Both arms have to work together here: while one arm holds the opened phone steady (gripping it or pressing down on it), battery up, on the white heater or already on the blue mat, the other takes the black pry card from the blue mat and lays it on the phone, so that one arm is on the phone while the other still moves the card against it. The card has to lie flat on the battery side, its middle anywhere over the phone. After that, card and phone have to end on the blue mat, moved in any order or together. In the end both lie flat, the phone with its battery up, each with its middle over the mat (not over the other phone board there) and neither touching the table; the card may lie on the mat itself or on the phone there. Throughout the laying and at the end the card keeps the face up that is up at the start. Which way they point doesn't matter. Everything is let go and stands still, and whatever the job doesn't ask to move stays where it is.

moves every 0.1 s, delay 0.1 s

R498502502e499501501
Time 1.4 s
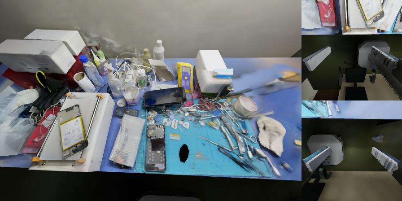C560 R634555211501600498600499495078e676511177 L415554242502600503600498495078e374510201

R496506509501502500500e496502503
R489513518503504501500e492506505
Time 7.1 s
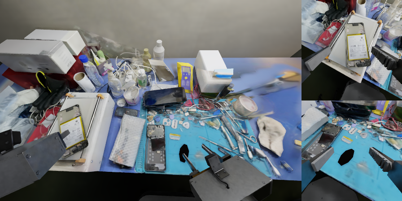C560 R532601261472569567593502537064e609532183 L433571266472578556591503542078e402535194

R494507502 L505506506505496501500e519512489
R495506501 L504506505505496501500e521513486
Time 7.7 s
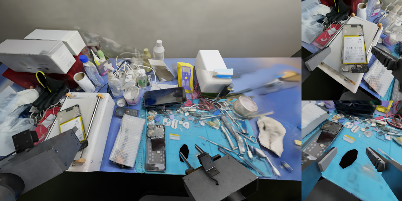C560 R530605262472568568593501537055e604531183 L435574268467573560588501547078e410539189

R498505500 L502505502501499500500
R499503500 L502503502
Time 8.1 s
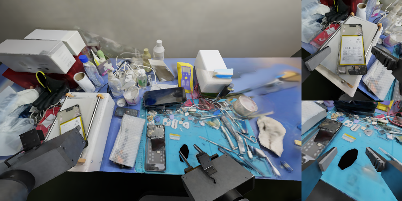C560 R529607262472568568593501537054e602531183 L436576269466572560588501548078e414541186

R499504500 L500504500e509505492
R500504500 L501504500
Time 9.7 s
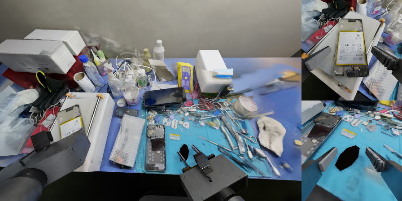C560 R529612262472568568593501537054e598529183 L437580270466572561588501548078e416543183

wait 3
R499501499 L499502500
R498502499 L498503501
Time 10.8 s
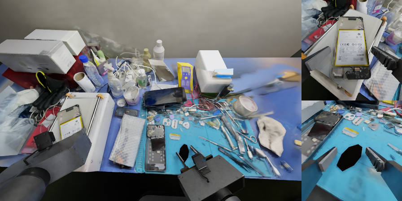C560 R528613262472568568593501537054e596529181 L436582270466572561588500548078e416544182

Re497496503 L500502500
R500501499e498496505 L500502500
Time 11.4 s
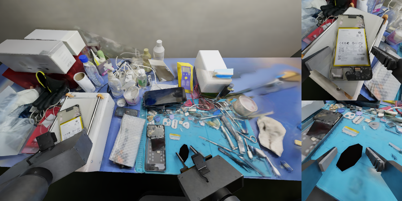C560 R528614262472568568593501537054e595529182 L436584270466572561588500548078e416544182

R499502499 L500502500
hold
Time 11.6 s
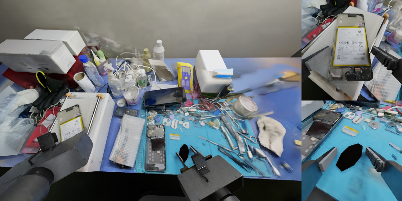C560 R528614262472568568593501537054e594529182 L436584270466572561588500548078e416544182

R500501500 L500501500
Re498496504
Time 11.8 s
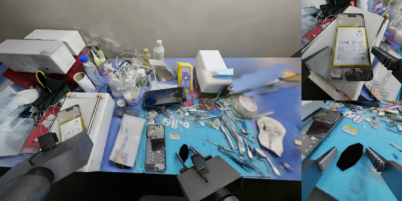C560 R528614261472568568593501537054e594529181 L436584270466572561588500548078e416544182

Re498496504 L500501500
R500500501 L500502500
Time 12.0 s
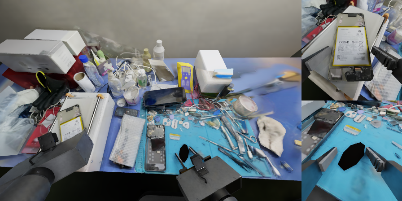C560 R527614261472568567593502537054e594528182 L436585270466572561588500548078e416544182

R500502500
R500502499 L500501500
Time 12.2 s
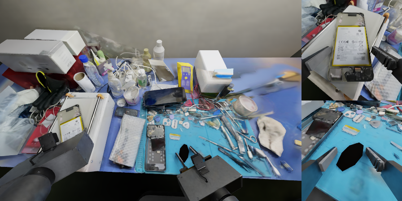C560 R528615262472568568593501537054e594528182 L436585270466572561588500548078e416544182

hold
hold
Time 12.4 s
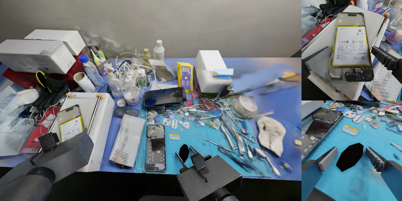C560 R528615262473568568593501537054e593528182 L436585270466572561588501548078e416544182

hold
hold
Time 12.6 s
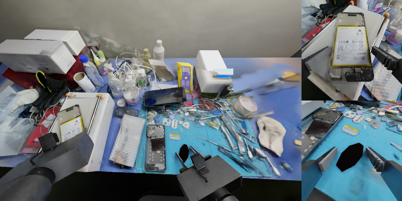C560 R528615262472568568593501537054e593528182 L436585270466572561588501548078e416544182

hold
hold
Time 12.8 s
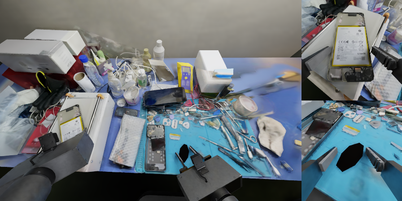C560 R528615262472568568593501537054e593528182 L436585270466572561588500548078e416544182

hold
hold
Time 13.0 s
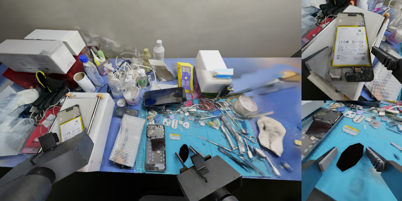C560 R528615262472568568593501537054e593528182 L436585270466572561588500548078e416544182

R500500501500501500495
R500500500500501500495
hold
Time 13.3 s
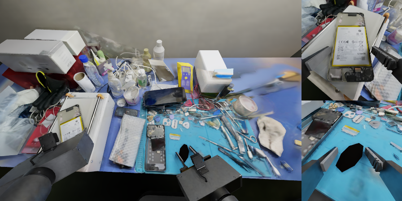C560 R528615262473568568593501536051e593528181 L436585270466572561588500548078e416544182

hold
hold
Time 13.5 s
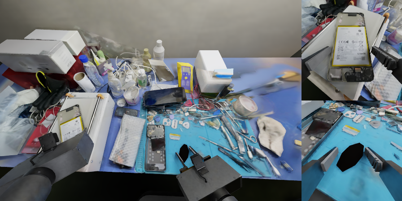C560 R527615262473568568593501537050e593528181 L436585270466572561588500548078e416544182

R500500501500500500495 L500500500500500500495
R500500500500500500495 L499500500500500500495
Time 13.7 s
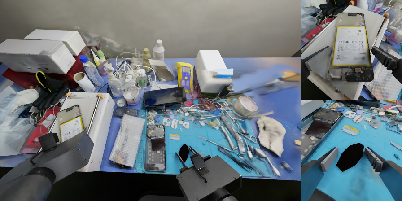C560 R528615262473568568593501536049e593528181 L436585270466572561588500548077e416544182

R502499501500500500495 L500500500500500500495
R500499500500500500495 L500500500500500500495
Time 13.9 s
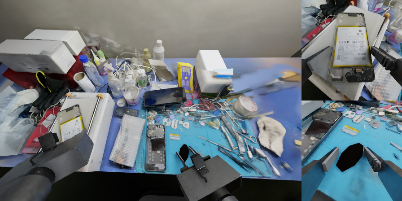C560 R527615261473568568593501537047e593528182 L436585270466572561588501548074e416544182

R500500501500500500495e496500498 L500500500500500500495
R500500500500500500495 L500500500500500500507
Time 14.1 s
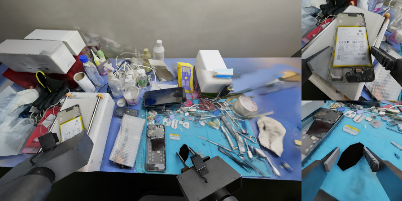C560 R527615261472568568593501537043e594528182 L436585270466572561588501548074e416544182

R500500500500501500495
R504499503501501499495
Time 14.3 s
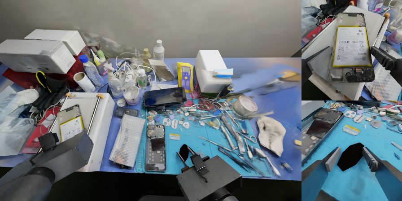C560 R527615261472568568593501537041e593528182 L436585270466572561588501548074e416544182

R501499500500500500495
R500500500500500500495
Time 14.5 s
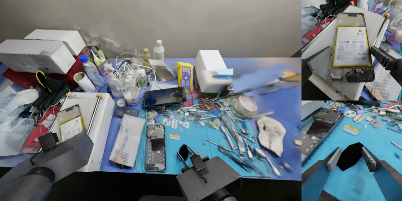C560 R527615261472568568593501537038e593528182 L436585270466572561588501548074e416544182

R500500500500500500495e495499498
R500499500500500500495
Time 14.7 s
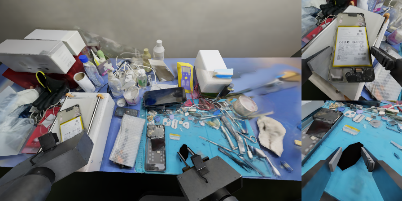C560 R528615261472568568593502536036e594528182 L436585270466572561588501548074e416544182

R501500500500500500495
R500500500500500500507e495499498
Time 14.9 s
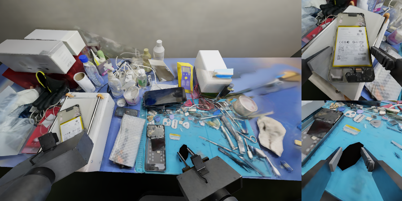C560 R527615261472568567593502537035e594528182 L436585270466572561588501548074e416544182

Re494499498
Re495498499
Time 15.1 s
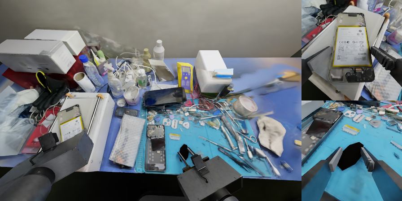C560 R528615261472568568593501537035e594528182 L436585270466572561588501548074e416544182

Re495498500
Re495498499
Re495498499
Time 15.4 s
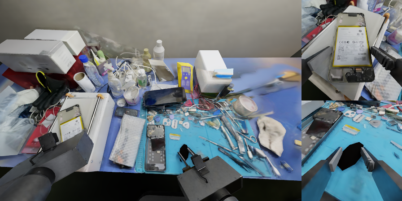C560 R528615261472568568593502536035e594528182 L436585270466572561588501548074e416544182

R500497500
R500495500
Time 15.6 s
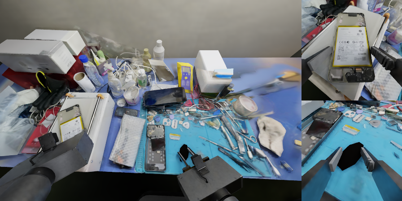C560 R527614261472568567593502537035e594528182 L436585270466572561588501548074e416544182

R505490499
R509485497
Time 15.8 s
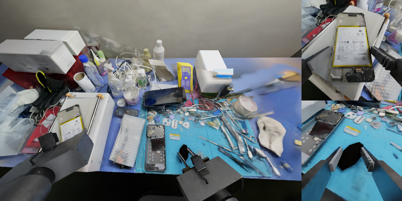C560 R527613260472569567593502537035e597528184 L436585270466572561588501548074e416544182

R517481496
R521478493
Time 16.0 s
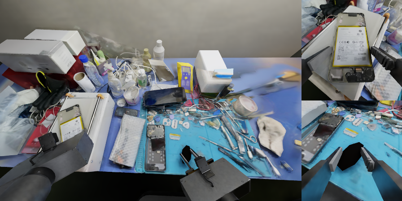C560 R530609259472569567593502537035e603527187 L436585270466572561588501548074e416544182

R525475492
R526473491
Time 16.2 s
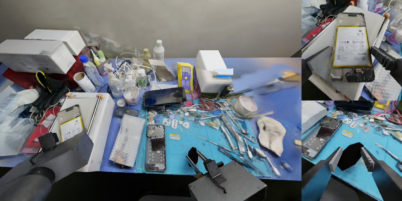C560 R534604257472569567593502537035e612527190 L436585270466572561588501548074e416544182

R516485496
R505497500
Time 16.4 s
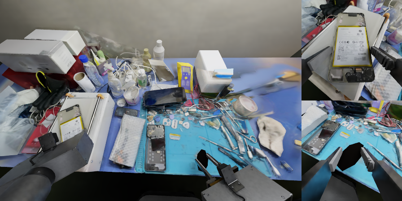C560 R539599255472569567593502537035e618526192 L436585270466572561588501548074e416544182

hold
hold
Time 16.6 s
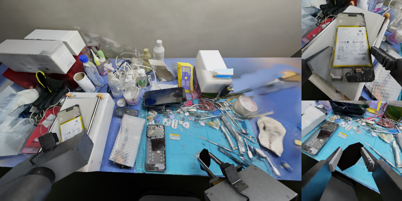C560 R540599255472569567593502536035e619526192 L436585270466572561588501548074e416544182

L500500500500500500490
hold
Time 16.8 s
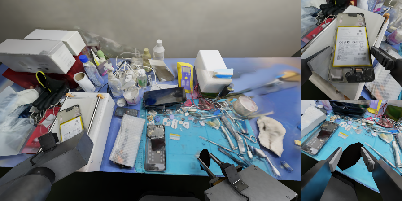C560 R540599255472569567593502536035e619526192 L436585270466572561588501548074e416544182

hold
hold
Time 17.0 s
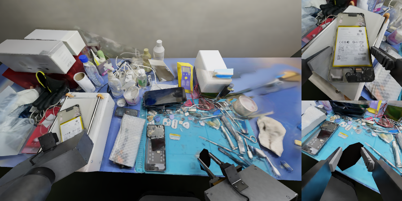C560 R540599255472569567593502536035e619526192 L436585270466572561588501548074e416544182

hold
L500497500
L500493500
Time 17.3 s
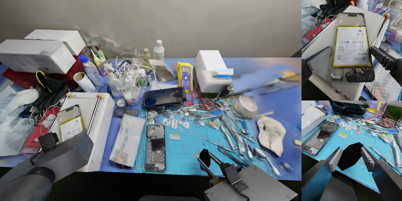C560 R540599255472569567593502536035e619526192 L436585270466572561588501548074e416544182

L502488500
L504484500
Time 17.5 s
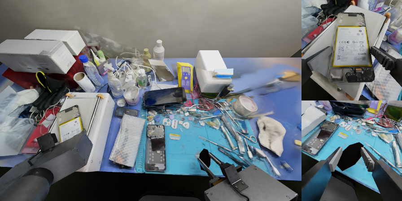C560 R540599255472569567593502536035e619526192 L436584270466572560587501548074e416544182

L509483500
L513484500
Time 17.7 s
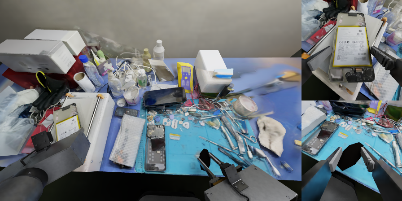C560 R540599255472569567593502536035e619526192 L436580269465572560587502549074e417543183

L514491499500504500490
L514496498500508500490
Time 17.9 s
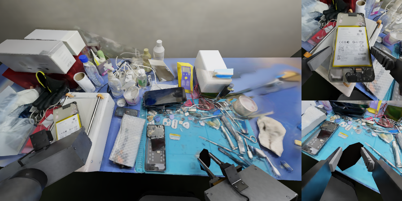C560 R540599255472569567593502536035e619526192 L440577269466572560588501547074e419543184

L514498497500508500490
L513498497500508500490
